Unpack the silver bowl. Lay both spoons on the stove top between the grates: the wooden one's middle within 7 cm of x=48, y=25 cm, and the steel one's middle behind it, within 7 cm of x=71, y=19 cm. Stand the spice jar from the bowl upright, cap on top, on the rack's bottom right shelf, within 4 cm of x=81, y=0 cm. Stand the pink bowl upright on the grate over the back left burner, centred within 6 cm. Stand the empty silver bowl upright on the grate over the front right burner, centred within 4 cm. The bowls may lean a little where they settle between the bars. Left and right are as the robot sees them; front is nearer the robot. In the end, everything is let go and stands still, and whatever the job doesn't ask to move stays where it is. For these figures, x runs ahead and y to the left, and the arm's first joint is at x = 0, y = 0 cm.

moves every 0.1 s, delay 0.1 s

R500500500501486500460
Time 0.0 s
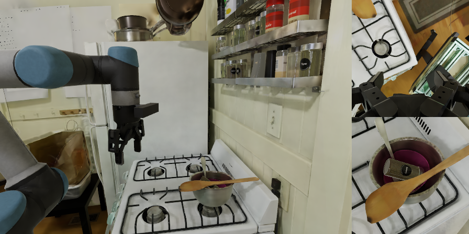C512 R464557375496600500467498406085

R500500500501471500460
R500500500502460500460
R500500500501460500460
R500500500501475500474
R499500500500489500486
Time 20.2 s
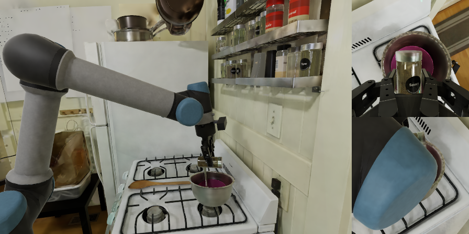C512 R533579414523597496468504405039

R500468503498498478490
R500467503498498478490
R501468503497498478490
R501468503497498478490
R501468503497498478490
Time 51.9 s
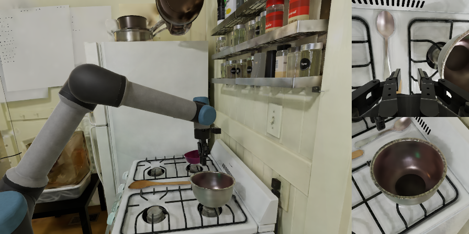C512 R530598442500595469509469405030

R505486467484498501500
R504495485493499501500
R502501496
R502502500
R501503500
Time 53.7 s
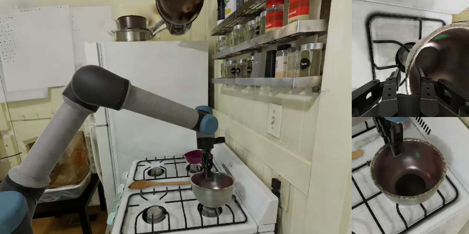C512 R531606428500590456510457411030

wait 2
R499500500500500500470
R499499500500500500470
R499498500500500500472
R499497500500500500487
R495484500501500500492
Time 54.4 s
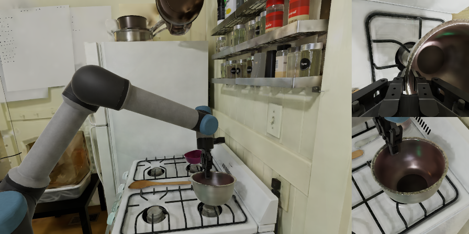C512 R531606428499590456511456411008

R491470501501500500492
R475461501502500499492
R461462501
R456466501503500499492
R460469501503500499492
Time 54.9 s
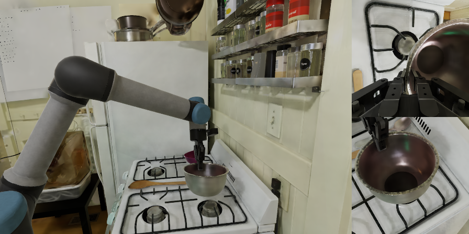C512 R519593427500591458510458410008

R477481501
R489491501
R499498502
R499499502
R499499502
R500499502
R500499501
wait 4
R492503502
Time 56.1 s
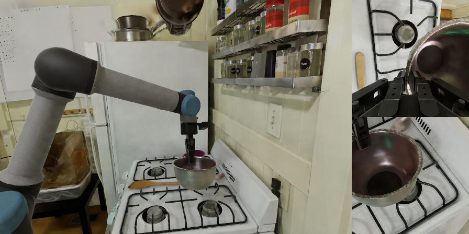C512 R513588428500591460510460409008

R469512504502501499492
R440525506503503499492
R416534504504504499492
R409537500504505500492
R417533495503504500492
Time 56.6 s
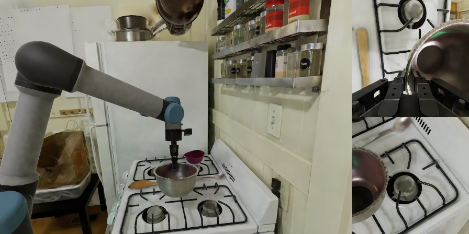C512 R487599429500593464506464407008

R443523494502503500492
R473511496
R493503498
hold
hold
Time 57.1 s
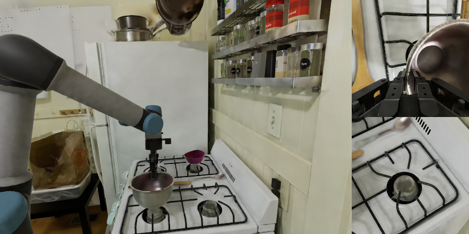C512 R472605428499594465503465406008

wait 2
R500500500500500500532
R500499500500500500532
R500485505500500500532
R500471510500500500521
R501453515500500500510
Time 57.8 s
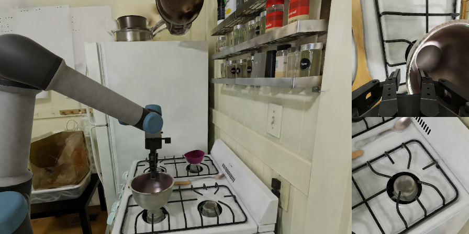C512 R472600429499594465503465406040

R501447515
R501447513
R501454511
R500473506
R500488503
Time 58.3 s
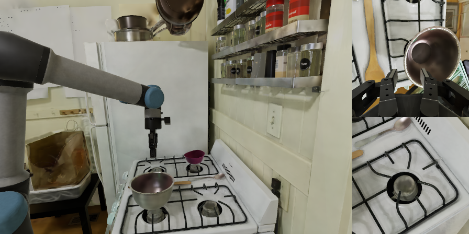C512 R473580434499594465504465406040

hold
hold
hold
hold
hold
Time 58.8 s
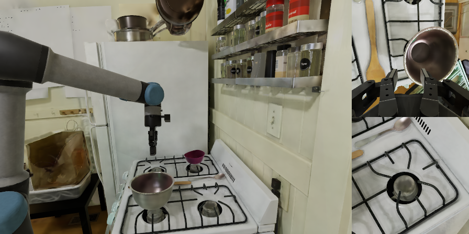C512 R473580434499594465503465406040

hold
hold
hold
hold
hold
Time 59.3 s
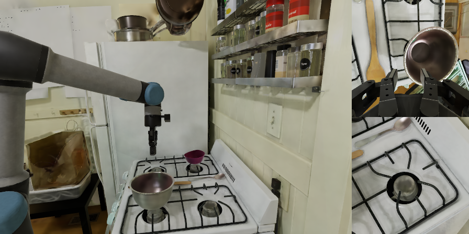C512 R473580434499594465503465406040

hold
hold
hold
hold
hold
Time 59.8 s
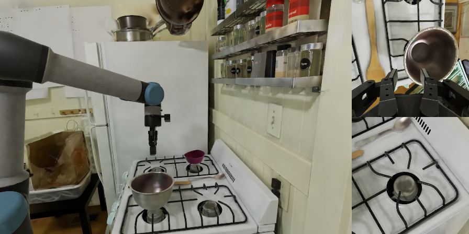C512 R473580434499594465503465406040

done
